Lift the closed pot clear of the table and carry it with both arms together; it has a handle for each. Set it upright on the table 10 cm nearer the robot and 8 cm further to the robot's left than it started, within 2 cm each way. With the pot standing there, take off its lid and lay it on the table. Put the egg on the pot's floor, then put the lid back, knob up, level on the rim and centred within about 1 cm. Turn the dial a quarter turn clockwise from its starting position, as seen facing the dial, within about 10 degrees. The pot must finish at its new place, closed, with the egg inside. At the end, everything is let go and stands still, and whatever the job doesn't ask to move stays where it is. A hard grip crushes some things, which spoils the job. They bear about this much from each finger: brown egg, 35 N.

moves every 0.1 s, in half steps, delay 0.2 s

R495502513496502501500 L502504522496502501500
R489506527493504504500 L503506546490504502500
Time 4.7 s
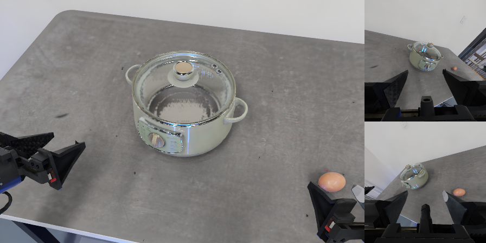C551 R554604304469537587590541514089 L451604324561533572579462451088

R480510555487512505488 L507510584485508505488
R473508577483518507488 L511506608483512507488
R467508598480524510481 L514508630482514510482
R465508609480526512487 L513510638480516510488
R461510612478526513482 L514514642477516509484
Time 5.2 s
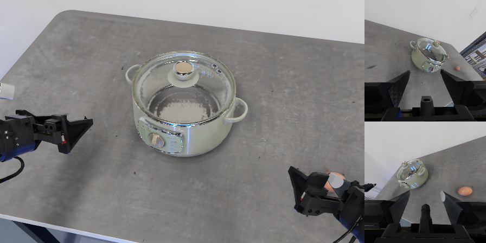C551 R548608316473549583590544503072 L452608343562547563578457455073

R459512612478526513488 L514518640475516509489
R459516608476524513482 L515522634473514509484
R462520604474524511488 L514526630471514510489
R471528588474524511482 L521536606469514510482
R478540574473522509488 L528546586469516508487
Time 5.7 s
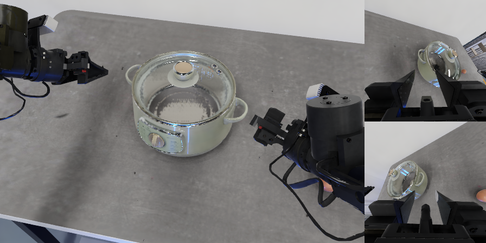C551 R537613342483564575584549478045 L455611378563563545577453458048

R488542551477518509489 L533550551471514508486
R495536536481516506495 L532550526477512507492
R500522518489510504500 L522532506485508505500
R502512508494506501500 L508518500493504504500
R503504504 L500510500
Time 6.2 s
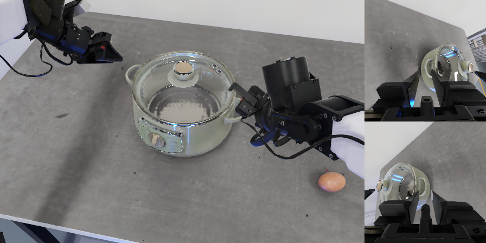C551 R533620353487574566577549460029 L461619391563573527576449460029

R503504504 L500508500
R503504504 L500508500
R502504502 L500510500
R502504502 L500510500
R505504503 L500510500
R505504503 L500510500
R503504504 L500508500
R503504504 L500508500
R503504504 L500506500
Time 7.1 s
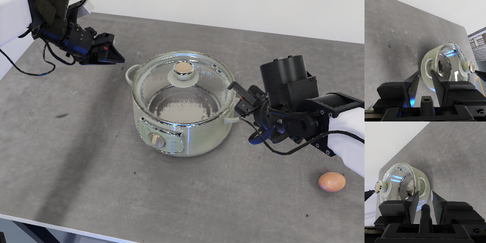C551 R533620353487574566577549459029 L461620391563573526576449460029

R503504504 L500504500
R503504504
R504504501
hold
hold
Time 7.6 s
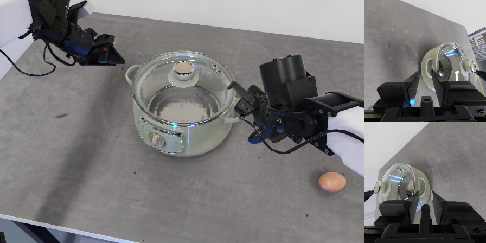C551 R533621353488575566577549459029 L461621391563574526576449460029

hold
R502512512 L511512504500498500500
R500524522 L519524504
R497532533500498500500 L528534509500496500500
R493532538 L531538510
R493528534 L527534513
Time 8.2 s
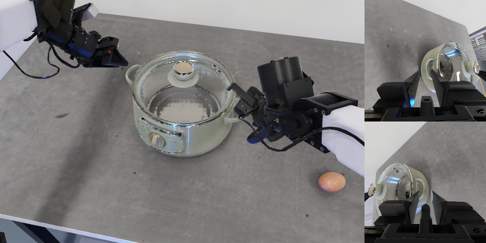C551 R534625357489576565577548457029 L464624392562574526577450460029

R491524528 L523528512
R493510518502496502471 L512516508500496498472
R494500509502496502471 L505508503500496498472
R496496503502498502484 L500502502500498498484
R500500502502500500490 L498502502500496500490
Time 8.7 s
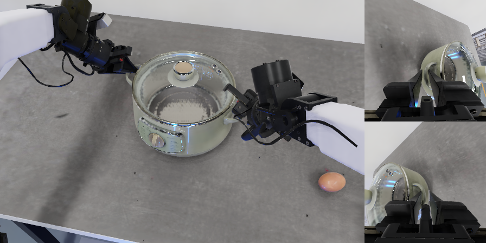C551 R533630362487575565577549459011 L469629393562574527577449461011

R500500502502500500490 L500502502500496500490
R500498502502500500491 L500502502500496500490
R498478513509500502491 L505486507505500495490
R495458526517500505491 L513468512508502490490
R493430536526502507491 L520444516516504487490
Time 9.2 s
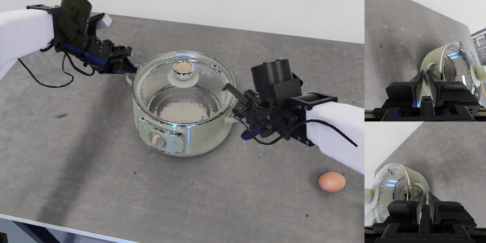C551 R533630362487575565577549459011 L469629393562573527577449460011

R489402547535502509491 L525420522521506482490
R489380549537502511491 L526400519520506480490
R488358549541502510491 L528380519522508477490
R480356541539498511491 L517380503522504477490
R470364533535492511491 L503390483518500480490
R451386522531484512491 L479414455514492481490
R438404515527478513491 L461434438513484483490
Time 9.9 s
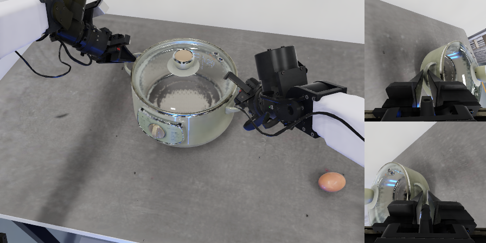C551 R532620363487572568579549463011 L467618393563571532577451459011

R427414511527474515491 L450446426511480484490
R423414511529472514491 L446446425515478483490
R421412514531472514491 L447446429517480482490
R421414514531472514491 L448448433519480484490
R432422518529476514491 L462456451519484484490
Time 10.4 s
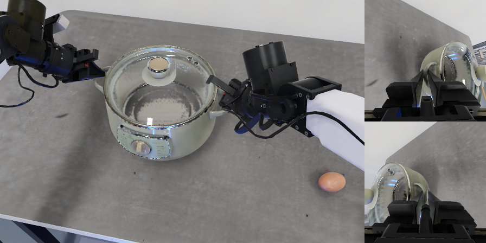C551 R519619358473573562585549479011 L450618373554572543584451477011

R441432522528480517491 L473464465520488486490
R455446528528488517491 L492476489518496486490
R466452531528492517491 L504482507520500488490
R474460534526496517491 L512488518520504488490
R478466533526498515491 L514490518518504488490
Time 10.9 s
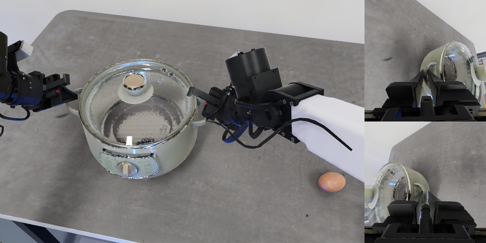C551 R512622355465573558587549490011 L441621362549572549586450488011

R481472526521498514491 L511490516515502491490
R484476522516498511491 L511492512511502492490
R489484516510500508491 L506492509507500495490
R494490511507500505491 L502494508505498497490
R497496507503502504491 L499496506502498498490
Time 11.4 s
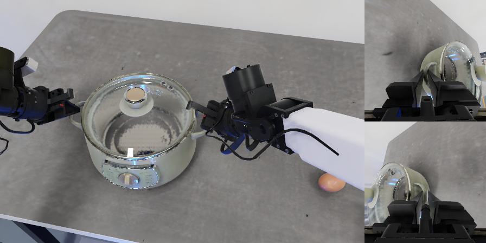C551 R511630353465575556587548490010 L440629360549574547586450490011

R500506500500502500491 L496504501500496498490
R500504500500502500519 L498502500500496498518
R500502502500502502519 L498500500500496498518
R500500502500500502515 L498498500500496500515
hold
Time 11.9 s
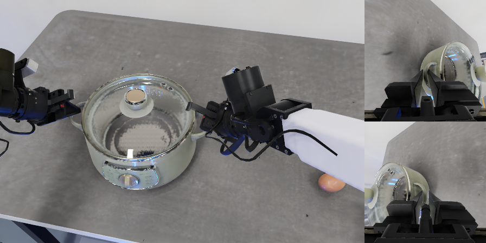C551 R512630354465575556587548490026 L440629360549573548586449491025

hold
R496502499
R496502499
hold
hold
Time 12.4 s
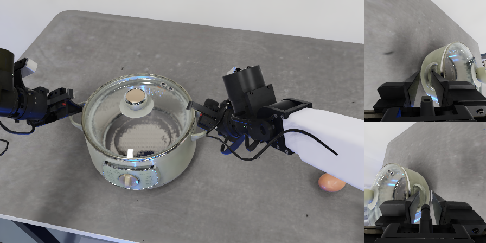C551 R512630354465575556587549489028 L440629360548574548586450492028

hold
hold
hold
hold
hold
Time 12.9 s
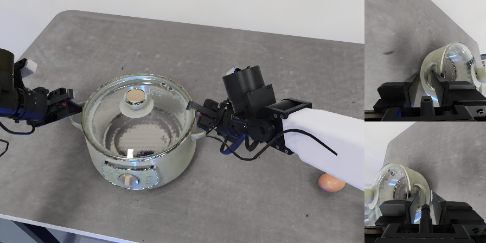C551 R511630354464575556587549490028 L440629360548573548586449492028

R508488488 L498498498
R514474477 L495494497
R528462466500496498500 L490486490
R539460460499490494500 L487478484
R555474460500476488505 L482470479
R566488462501464484505 L481464477
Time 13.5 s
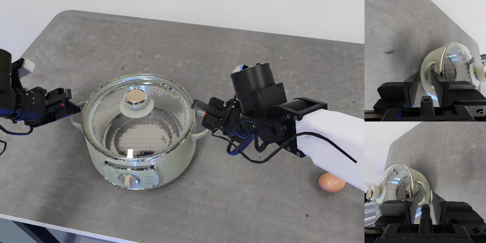C551 R515623349463574556587549492028 L438627359547574549586450493028

R575504467500450478508 L493462477498504502500
R577510468501442475506 L504462479499504504500
R580510470503438473508 L521464482498504509509
R578506472505436474505 L534464485497502515509
R576508472503436475508 L545462489497500517512
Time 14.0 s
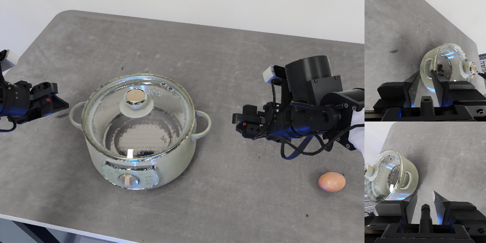C551 R536623343458581542591533526040 L438618354545575548588453491034

R578510470502434477506 L549462490496498519508
R577508468502434477508 L551462490496498519512
R577508468504434477505 L551462490496498521508
R575508469502434477508 L549464490496496521512
R577508468502436477506 L547466491494496522508
